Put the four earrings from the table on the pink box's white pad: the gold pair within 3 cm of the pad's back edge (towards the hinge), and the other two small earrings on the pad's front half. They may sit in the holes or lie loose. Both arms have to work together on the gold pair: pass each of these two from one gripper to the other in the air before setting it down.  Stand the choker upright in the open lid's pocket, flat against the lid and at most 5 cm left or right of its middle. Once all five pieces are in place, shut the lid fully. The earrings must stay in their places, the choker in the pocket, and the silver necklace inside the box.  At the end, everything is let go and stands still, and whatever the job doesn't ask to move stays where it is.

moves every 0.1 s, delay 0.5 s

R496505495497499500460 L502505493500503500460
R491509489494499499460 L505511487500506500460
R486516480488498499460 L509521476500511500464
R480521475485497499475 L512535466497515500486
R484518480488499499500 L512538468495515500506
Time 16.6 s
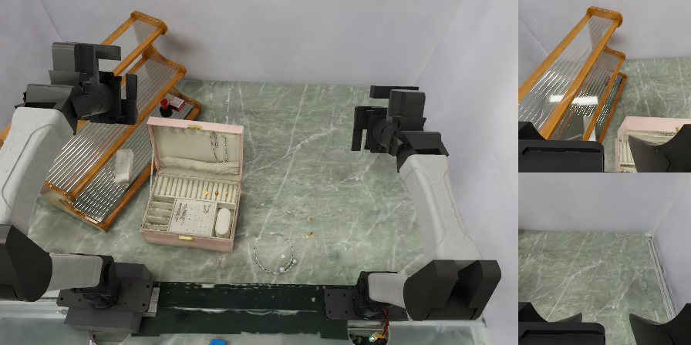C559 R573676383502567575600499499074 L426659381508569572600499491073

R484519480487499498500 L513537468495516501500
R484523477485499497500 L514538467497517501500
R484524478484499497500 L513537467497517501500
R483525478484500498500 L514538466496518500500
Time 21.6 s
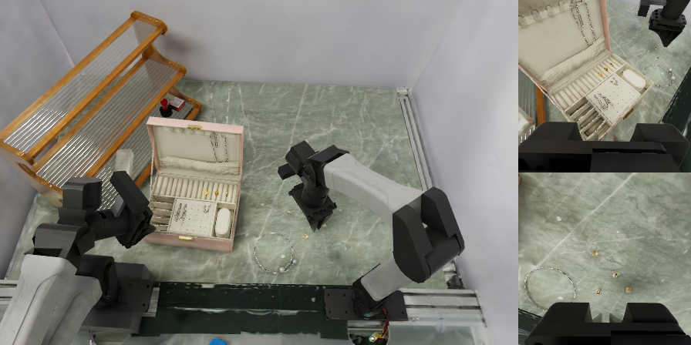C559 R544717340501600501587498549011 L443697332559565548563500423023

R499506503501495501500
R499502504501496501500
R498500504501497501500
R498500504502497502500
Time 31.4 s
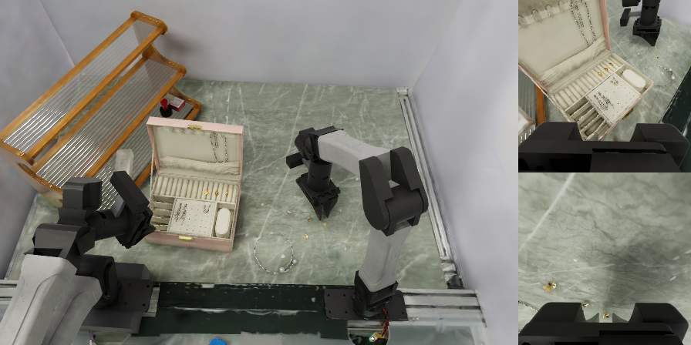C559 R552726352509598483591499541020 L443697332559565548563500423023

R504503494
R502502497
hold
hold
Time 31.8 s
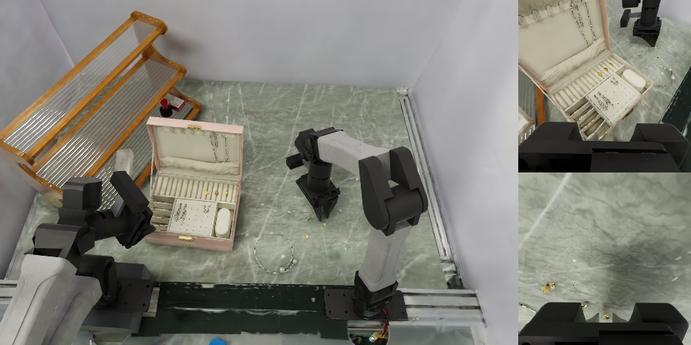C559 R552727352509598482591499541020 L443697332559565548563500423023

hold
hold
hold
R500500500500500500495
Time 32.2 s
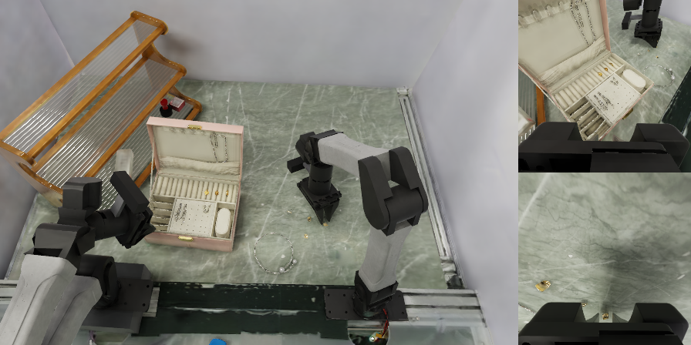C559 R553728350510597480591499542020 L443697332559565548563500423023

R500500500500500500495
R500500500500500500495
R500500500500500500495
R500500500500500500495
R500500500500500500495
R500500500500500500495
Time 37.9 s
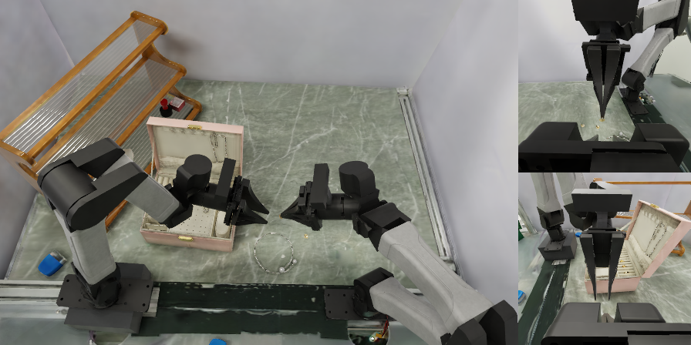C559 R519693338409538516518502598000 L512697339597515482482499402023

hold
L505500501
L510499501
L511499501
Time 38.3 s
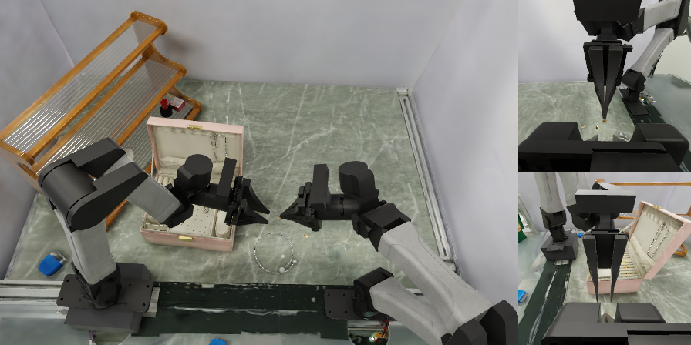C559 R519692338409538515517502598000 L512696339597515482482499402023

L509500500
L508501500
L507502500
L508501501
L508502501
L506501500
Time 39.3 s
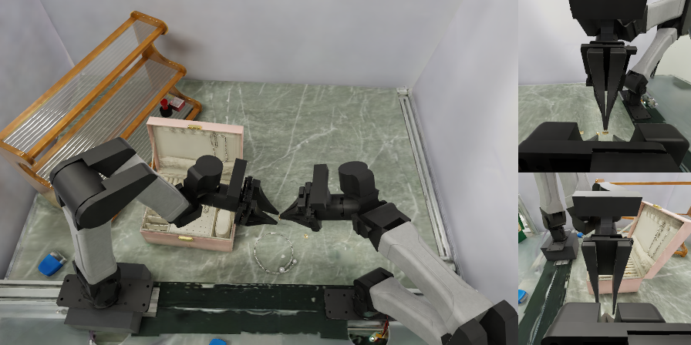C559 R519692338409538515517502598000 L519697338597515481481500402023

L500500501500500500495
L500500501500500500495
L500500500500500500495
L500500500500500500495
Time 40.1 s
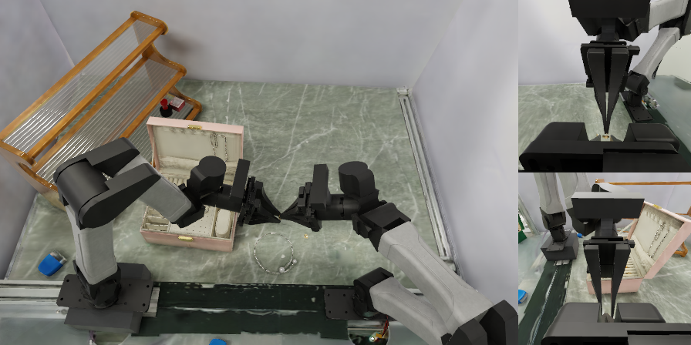C559 R519692338409538515517502598000 L519697338597515482482499402016

L499500500500500500495
L499500500500500500495
L499500500500500500508
hold
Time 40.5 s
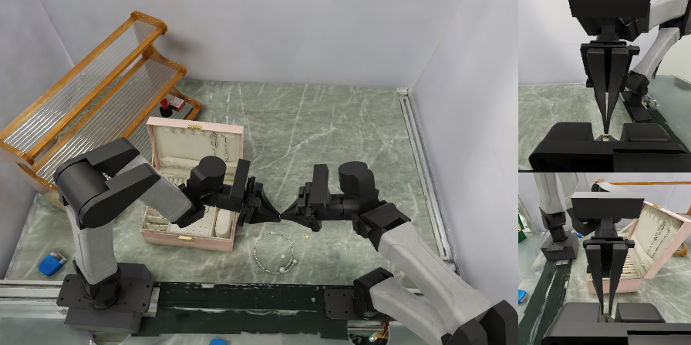C559 R519693338409538515517502598000 L519697338597515482482499402007

hold
hold
R500500500501500500514
R500500500501500500507
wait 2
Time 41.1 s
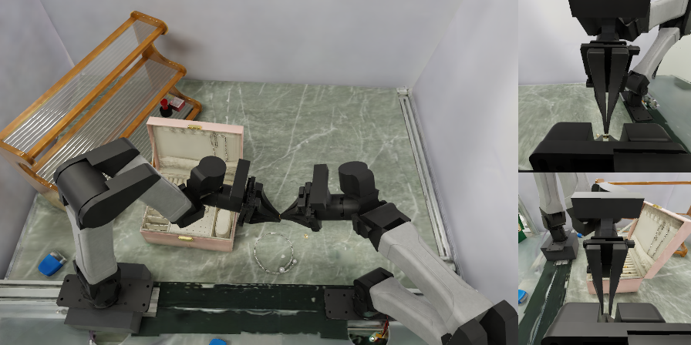C559 R519693338409538515517502598000 L519697338597515482482499402007

R500501500500500500506
hold
hold
hold
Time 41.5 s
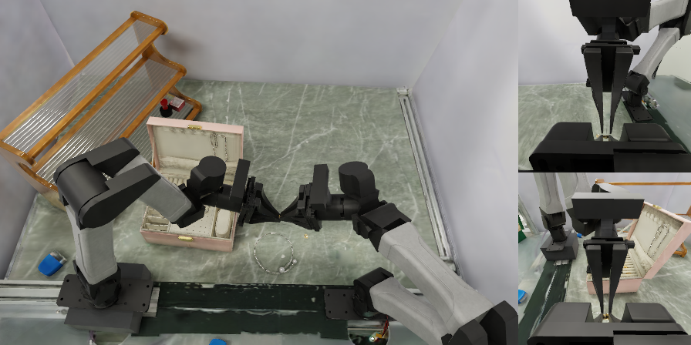C559 R519692338409538516518502598002 L519697338597515482482499402007

R502500500
R503499500
R506498499
R508496499
R515493499500501500516 L497500500
R519489499500501500516 L495500500
R516489502499505498505 L490499500
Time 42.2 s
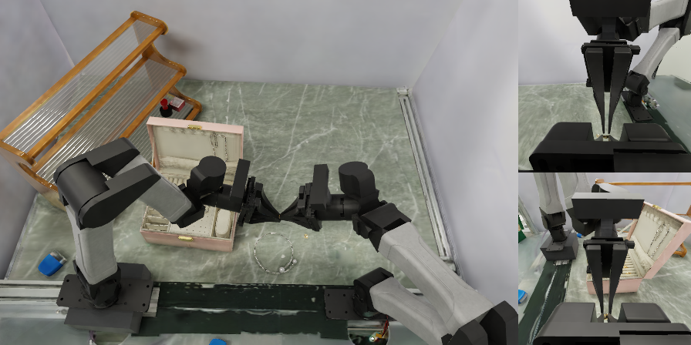C559 R519692338409539516518502598005 L519697338597515482482499402007

R509488507499509496500 L486499501
R506491509497513494500 L481497503500499502500
R507497510493517492500 L478495504502500502500
R507500509490519490500 L475495506503500504500
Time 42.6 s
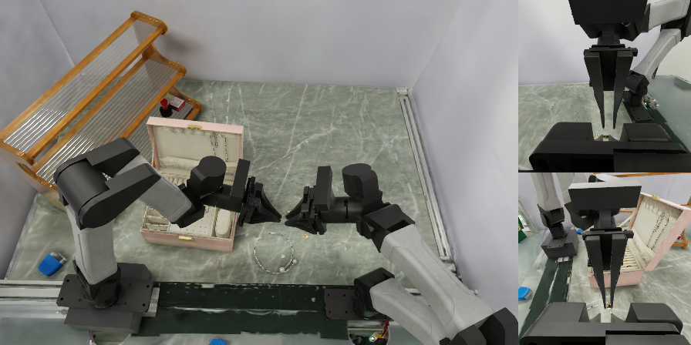C559 R524695335411543516522509597023 L519697338597515481481499402007

R507501510489521490500 L473497507504500505500
R507501512489522490500 L473498507505501506500
R507503511488523489500 L473498508506501506500
R507503511488523489500 L474498509507502506500
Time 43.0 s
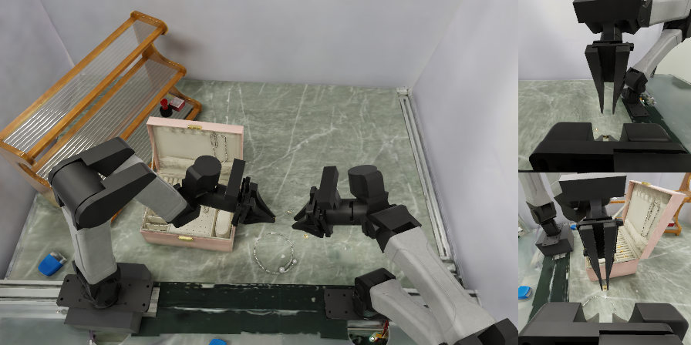C559 R527696335416550521531512594020 L514698338597518482482496402007

R507503511489523489500 L476496512509502505500
R508502512489524490500 L478493515510502505500
R507501511489523490500 L480489519512502504500
R506501511490523490500 L481488521513502503500
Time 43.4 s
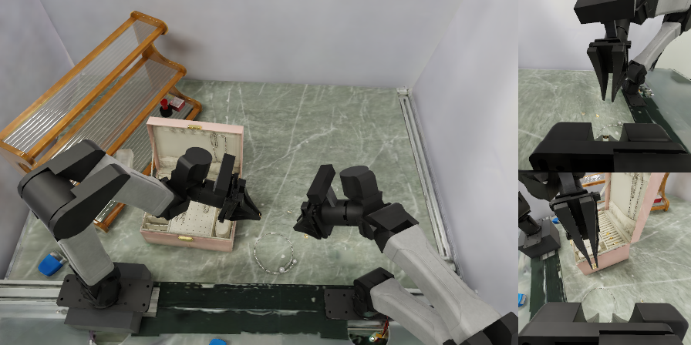C559 R529700335427563527549519585020 L505699340594528482484491402007

R505502511490522491500 L480489521513502504500
R505502511490523491500 L479491520512502505500
R505502510490522491500 L479492521513502505500
R504501510490522491500 L479492523513502505500
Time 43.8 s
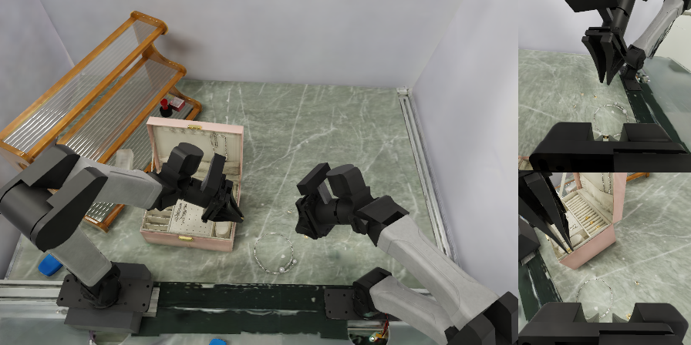C559 R532705336443576530567523570020 L494703340590539481485487402007

R503501510490522491500 L478493523513501506500
R502502510490522491500 L477494524513501507500
R502502510491521491500 L476496523512501508500
R501503510491521491500 L475496523512501509500
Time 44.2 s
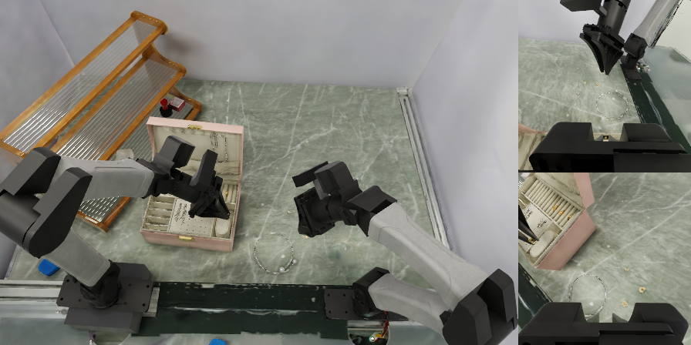C559 R535709336459587528583522552020 L486703342586547480484487402007

R501503510491521491500 L475497523512501509500
R501504510490521491500 L477498521511501509500
R501503510491520491500 L479499519509501508500
R499500510495516495500 L485498516508501506500
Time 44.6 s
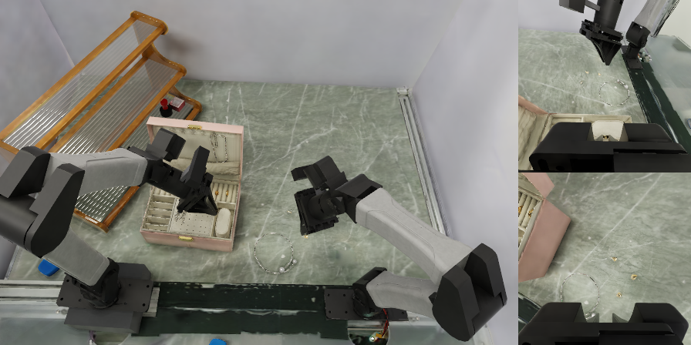C559 R537713336476595521593517531020 L478703345582554481485489402007

R498501511496515495500 L488499515507501505500
R499502510495515495500 L489499512505501505500
R499503510495514495500 L489499511504500504500
R500503510497511497500 L491499511503500504500
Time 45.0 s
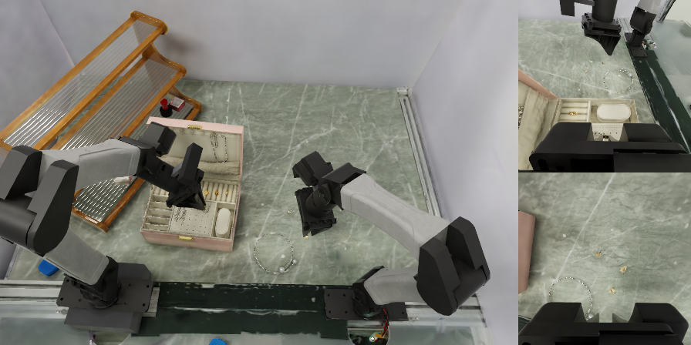C559 R539716336491599510599508512020 L471704348577562484485492401007

R498502511499508499500 L493499510503500503500
R498503511500507499500 L494499509503500503500
R497504510500506499500 L494500508502500503500
R497502510501505500500 L494500508501500503500
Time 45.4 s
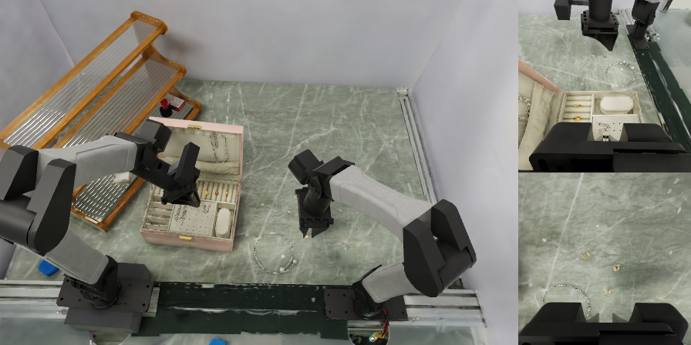C559 R540719336499600503600501499020 L468704350575565485485495401007

R497500510501504501500 L495499508
R497498509501503501500 L496499508
R498498509 L497499507
R497498509 L497499507
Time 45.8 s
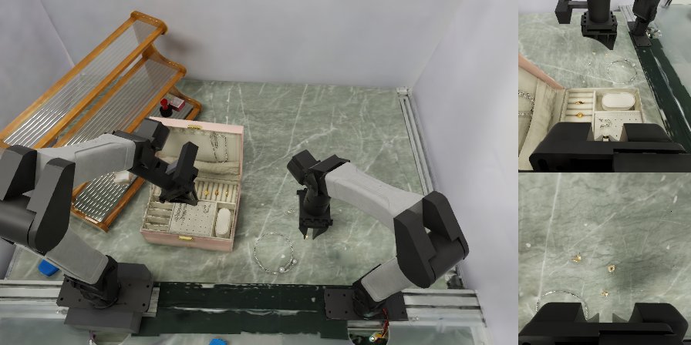C559 R540721336502600501600498494020 L467704351574566486484496401007

R497498509 L497499506
R497498508 L498500503
R497497506
R498498504
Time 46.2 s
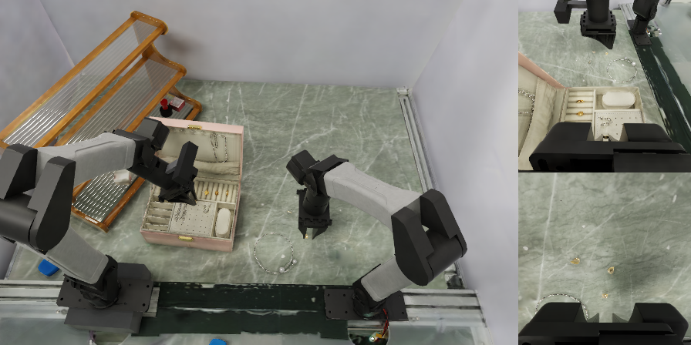C559 R540721336502600501600498493020 L466704351573567486484496401007

R499499502
hold
hold
hold
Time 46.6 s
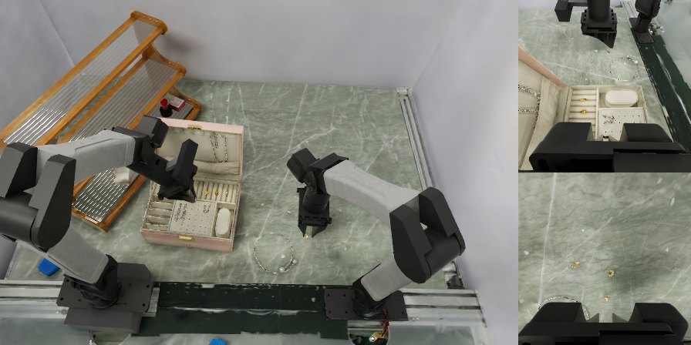C559 R540721338502600501600498491020 L466704353572568487484497401007

R501505503 L502502500
R502510506 L503505499
R503509505 L503505499
R503509500 L504507498
R503508497 L504510496
R503507496499497499500 L503510495
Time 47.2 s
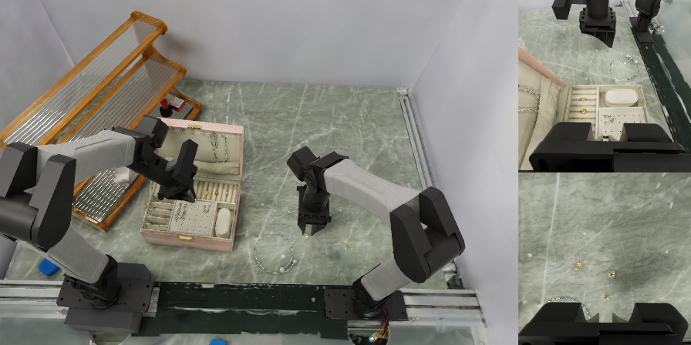C559 R539721339502600502599499490020 L465704353572568486484497401007

R504508493498497499500 L503512491
R505509492498497499500 L503514489497500500500
R506509491497497498500 L503514488497500501500
R507510489496498498500 L502515486496500501500
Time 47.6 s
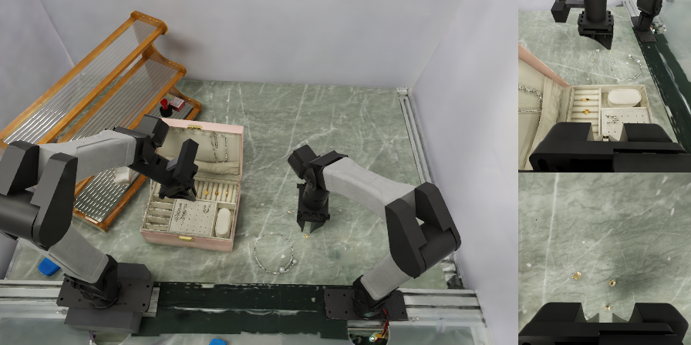C559 R539723342501600503599500488020 L466704355573568489485500401007

R507511489496498498500 L503514487496500501500
R507511489497498498500 L502513487496500501500
R507511489496498498500 L501511487495500501500
R507509489496498498500 L501509487496500501500
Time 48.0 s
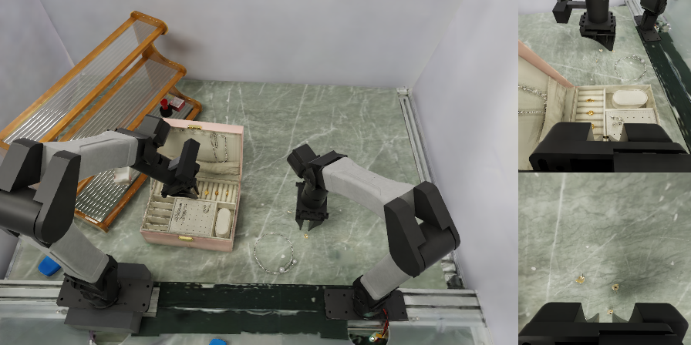C559 R538723343500600505599501488020 L467706356573567490485501401007

R507508489496498498500 L501508488496500501500
R507507489497497498500 L501507488496500501500
R507507489497497498500 L500507489497500501500
R507507489497497498500 L500506491
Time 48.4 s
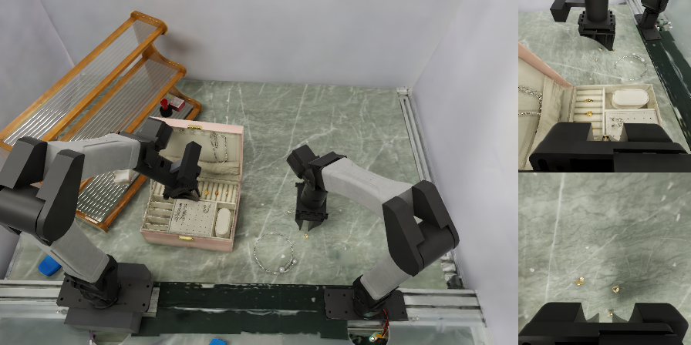C559 R538724343500600505599501488020 L468708356573567490485501401007

R505505491497498498500 L500504495
R503503495 L500502497
R501501497 L500501497
R501501497 L500501497
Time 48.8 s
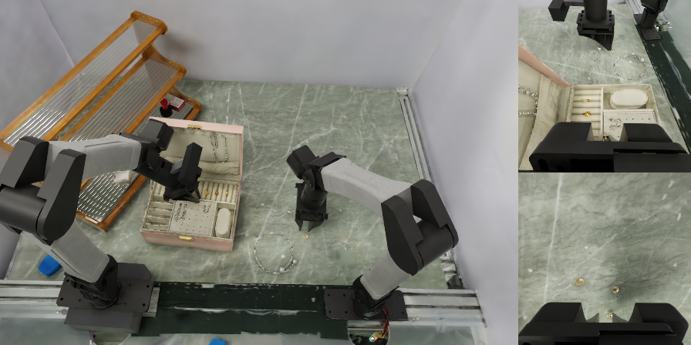C559 R539725343500600504599500489020 L468709354573568488485499401007

L500502497
L500502497
R501500499500500500495 L500501497500501500514
R500500499500500500495 L500502497500501500509
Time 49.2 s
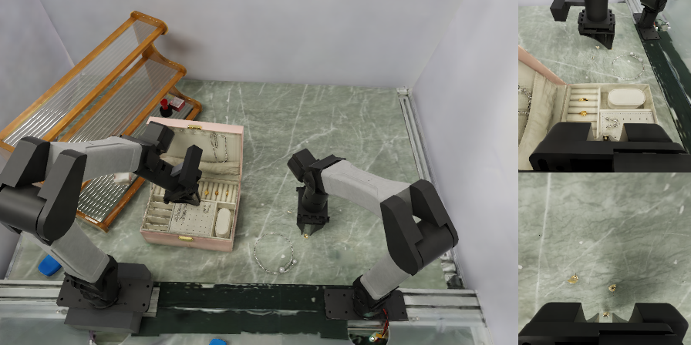C559 R540726341501600502599499490020 L468709353573568488486498401007

R500500500500500500495 L500502498500501500505
R500499501500500500495 L499502501
R500499501500500500495 L499502499
R500499501500500500496 L499502499
R499499501 L499502499
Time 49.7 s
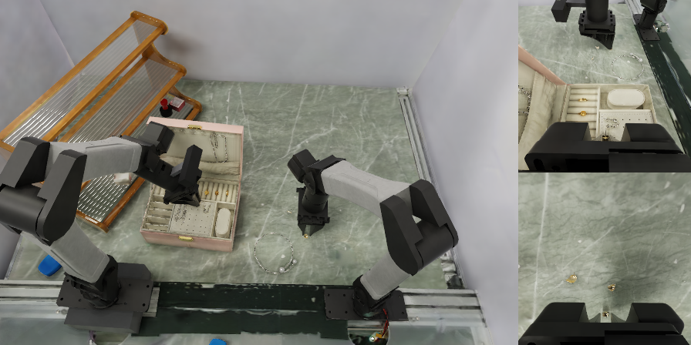C559 R540727340502600502599498490013 L468709352573567487486496401019

hold
hold
hold
R499490501501500501507 L498498499
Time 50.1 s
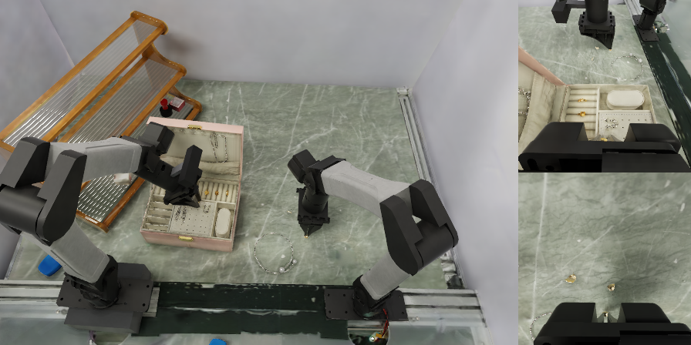C559 R540727340502600502600498490000 L468709353573567488486497401015

R499481501 L498494499
R497470504503499502500 L497490500
R492460511506498504500 L497486501
R488463512511493508500 L498482504
R487470511515489511500 L499478508503499499500
R487477506516484512500 L500474513505499498500
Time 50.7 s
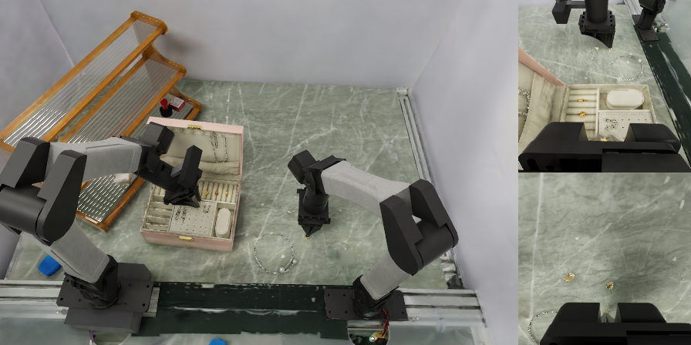C559 R542726338504600498599496490000 L468709353573567488485498401015

R487481503516482513500 L501471516507499498500
R489486498514480512500 L503469517507499497500
R491490494512480511500 L503469516507499497500
R490490494512479511500 L508471514506499494508
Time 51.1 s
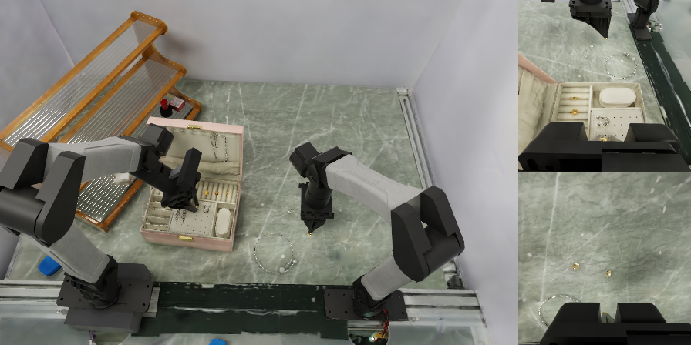C559 R540715340499600506600501496000 L466708348571568482484491402016

R489489494512479511500 L514473511506499491508
R489489493512479511500 L522476507505499488500
R489490493512479512500 L528478504503499485500
R489490493513478512500 L531482494499500484500
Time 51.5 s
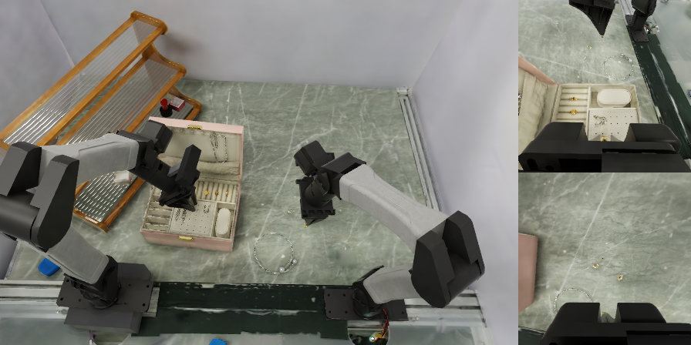C559 R537711342486597520599511513000 L466705349571569482484491402016

R488490493513478511500 L530486487495499484500
R488489493513478511500 L530485486495499483500
R488490492513478511500 L530483485494499483500
R489490492513478511500 L530483484493500484500
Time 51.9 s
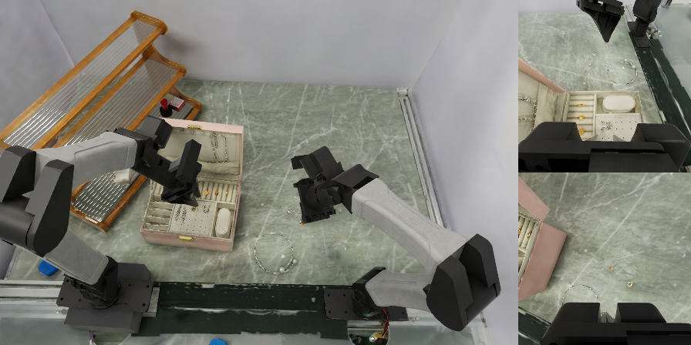C559 R534708342471591530592518533000 L471701352576564487483500401024

R489490492512478511500 L529484483492500485500
R489490493513478511500 L528485483491500485500
R489490493513478512500 L526487483490500486500
R490490493513479512500 L525489482488501487500
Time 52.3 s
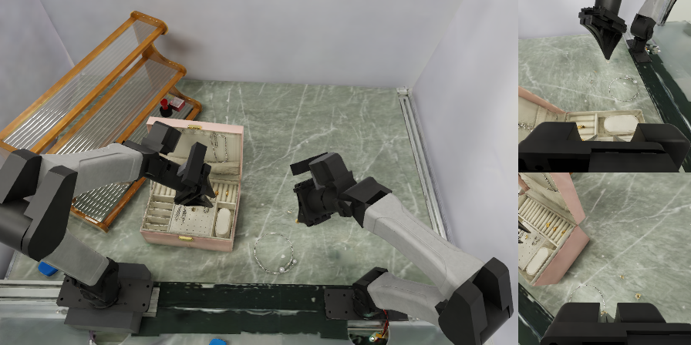C559 R531704341455582535581522554000 L480701350584552487483503402024

R490489492513478512500 L525493481487501488500
R489489492513478512500 L525498480486501489500
R489489492514478512500 L525500480485501490500
R492493492510484509500 L515502484485501495500
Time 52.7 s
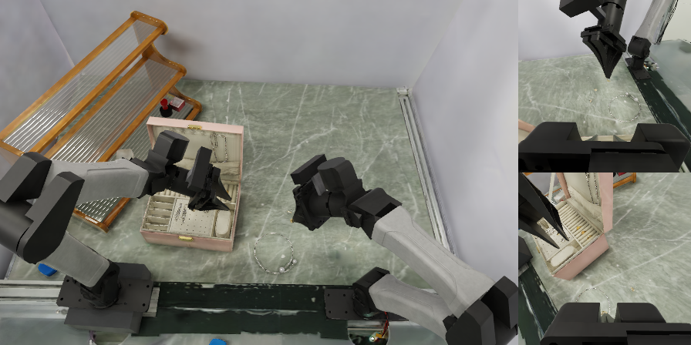C559 R527701340439571535566521572000 L491698347592538487483508402024

R493493492509485508500 L513503488486500498500
R493493493509486508500 L514500493491500498500
R493493494509487508500 L516499495493500497500
R495495494507489506500 L511500498494499499500
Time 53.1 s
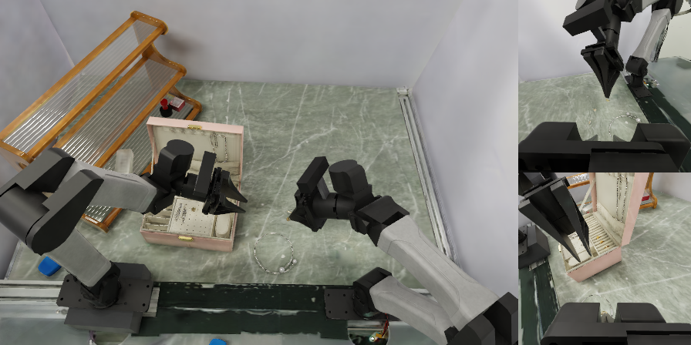C559 R524697340424558530546516587000 L502695343597521484482509402024

R495495494506490506500 L510500500495499500500
R496495496507491506500 L510498502497499499500
R496495495506491506500 L512496503
R496496495506491506500 L512495504
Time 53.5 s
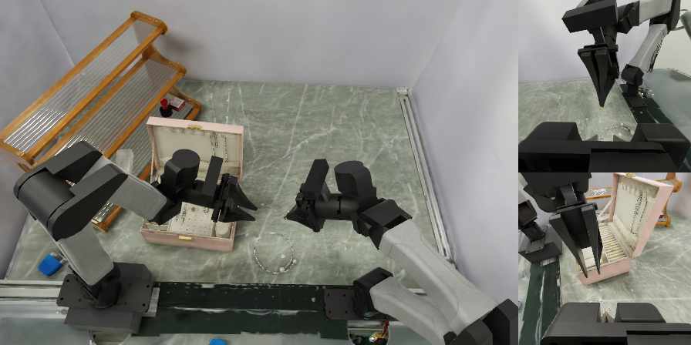C559 R522695339418551525536512593000 L506696339597517482481503402024

R497496496505492505500 L511494505
R497496495505492505500 L512492507
R497497495505492505500 L513491508
R497498496504494504500 L512490508501499497500
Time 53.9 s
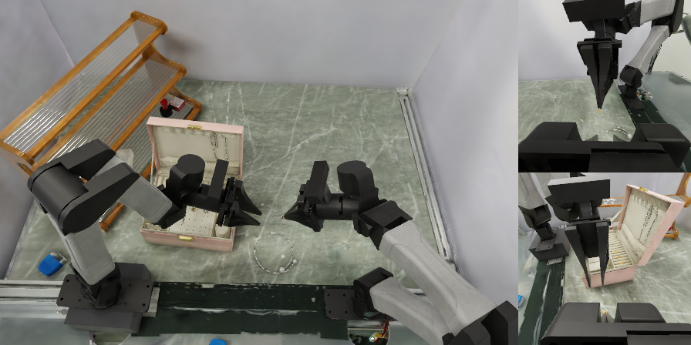C559 R521694338414546521527508596000 L508698338597517481481499402024

R498500496503496503500 L510489509501499497500
R499501497502498502500 L508490509
R500502497 L507490509
R500501498 L507490508
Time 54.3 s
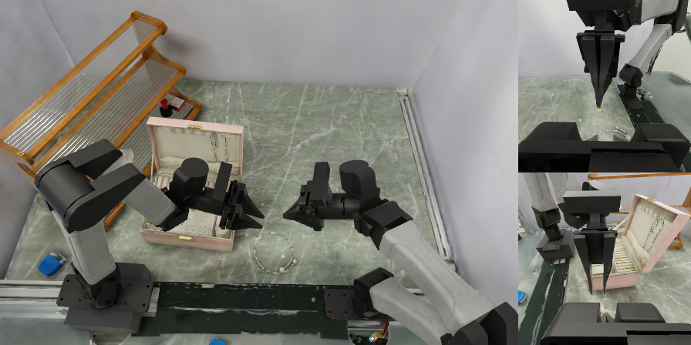C559 R520692338410540517520503598000 L510699337597518482482498402024

R500500498 L507489508502500497500
L506491506
L503495504
L501497502
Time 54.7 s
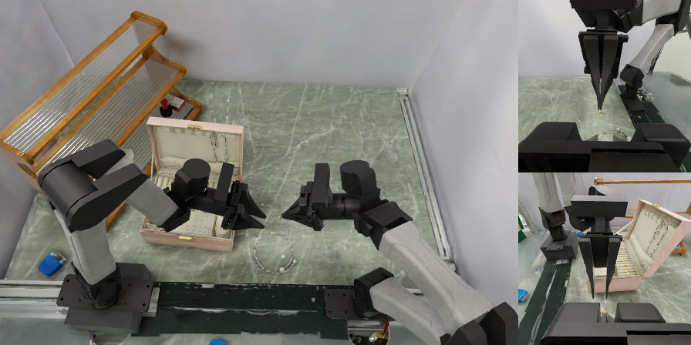C559 R520692338409539516518503598000 L510699337597517482482497402024

hold
hold
hold
L505498498
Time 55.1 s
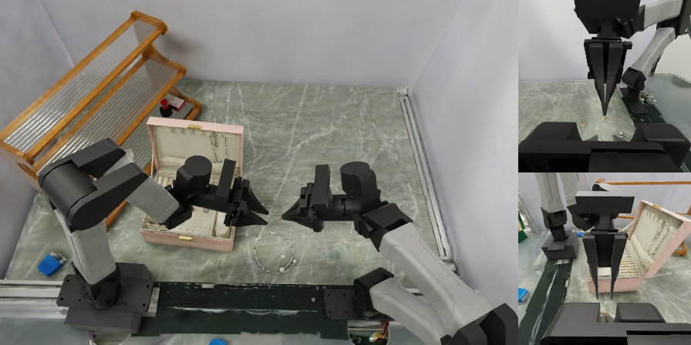C559 R519692337409538515517502599000 L512697339597515483483499402024

L510497497
L509498498
L509500498
L508502499
L507502499
L507502500
L507504500
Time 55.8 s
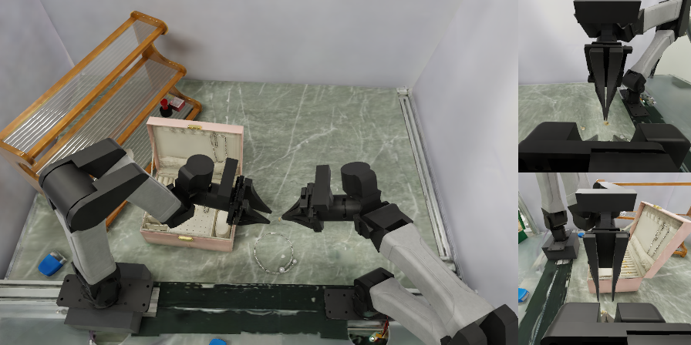C559 R520692337409538515517502599000 L515695338597514482481501402024

L508504499
L508505499
L506504500
L503503500
